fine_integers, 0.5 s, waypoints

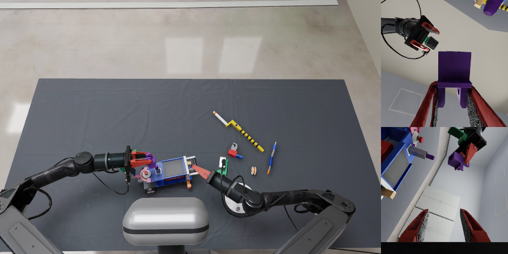R 353 -77 280, 60 78 -16, -15 31 94, 50. L 399 102 288, 7 -100 -1, 89 7 -45, 28. Camera 65 -30 1208, 45 -3 -89, -3 -100 2
35259,-7725,27978,3446,19882,15221,5002,39857,10234,28809,8945,15730,-14812,2804

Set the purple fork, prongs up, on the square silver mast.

35307,-10895,28442,4769,20432,15178,5066,39712,9654,28462,9903,15496,-13514,0
